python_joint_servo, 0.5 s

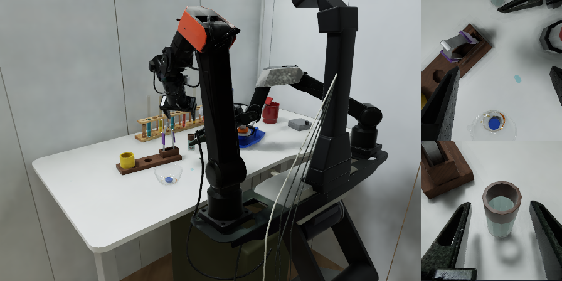R joints 45 151 -83 -46 9 -9, 418 136 39, 51 75 -42, 83 -56 1, 51. L joints -6 97 -58 18 -22 37, 337 230 171, 39 -42 -82, -74 -67 -2, 77. Camera -496 756 501, 73 -57 -39, -61 -79 0
right.servo_j([0.788, 2.637, -1.449, -0.795, 0.149, -0.154])
right.gripper.move(0.051)
left.servo_j([-0.099, 1.691, -1.014, 0.320, -0.383, 0.642])
left.gripper.move(0.077)

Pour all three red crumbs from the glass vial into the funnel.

right.servo_j([0.788, 2.652, -1.464, -0.788, 0.152, -0.148])
right.gripper.move(0.016)
left.gripper.move(0.078)
